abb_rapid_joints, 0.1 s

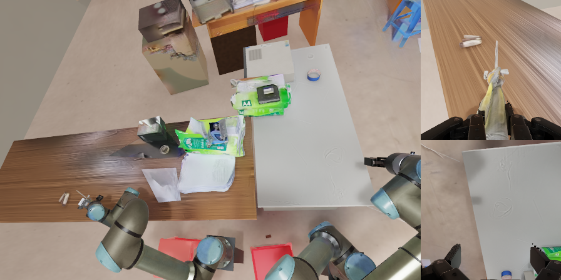R joints 44 -126 111 -96 -70 -41, 377 -374 425, 47 0 -88, 1 100 0, 87. L joints 157 -56 101 -183 -87 178, 171 1075 148, 24 70 -68, 94 -33 0, 26. Camera -21 18 1359, 45 27 -85, 12 -96 -24
T_ROB_R: MoveAbsJ [44.0,-126.1,111.0,-96.3,-70.4,-40.9], vmax, fine, tool0;
T_ROB_R: g_MoveTo 87.3;
T_ROB_L: MoveAbsJ [156.6,-56.2,101.2,-182.7,-87.0,177.9], vmax, fine, tool0;
T_ROB_L: g_MoveTo 26.4;

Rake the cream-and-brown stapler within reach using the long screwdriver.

T_ROB_L: MoveAbsJ [161.9,-48.7,91.2,-179.9,-90.2,181.0], vmax, fine, tool0;
T_ROB_L: g_MoveTo 0.0;
